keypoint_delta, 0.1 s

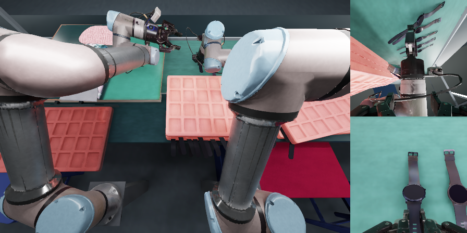R 170 623 665, 0 93 38, 100 0 0, 18. L 24 420 594, 96 29 0, 13 -40 91, 60. Camera 649, 0 91 40, 100 0 0

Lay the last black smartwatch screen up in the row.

R498511499518501499482500500 L494496498501498504500503496
